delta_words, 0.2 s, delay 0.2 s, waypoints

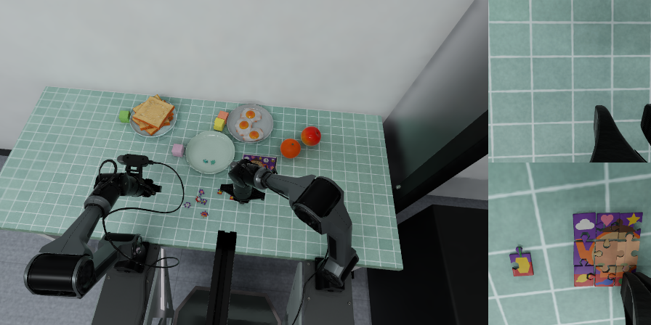R 11 964 361, 1 100 0, 98 -1 -22, 0. L -304 896 376, 3 94 34, 99 0 -10, 29. Camera 979, 2 89 46, 100 -2 0

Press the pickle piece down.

R right 8 up 28 near 7 tipaway 0 L down 1 cw 1 open 1
